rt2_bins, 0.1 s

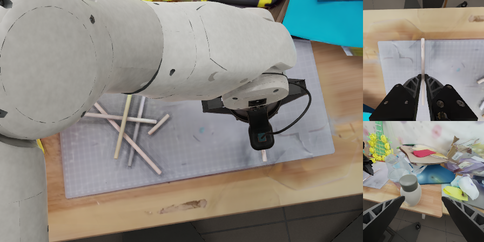R 259 -410 164, 76 31 -57, 38 -93 1, 82. L 360 5 37, 0 0 -100, -17 99 0, 6. Camera 147 -2 872, 23 15 -96, 3 -99 -14

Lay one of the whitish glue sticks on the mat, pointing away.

0 128 128 128 128 128 128 0 128 128 125 128 128 128 255
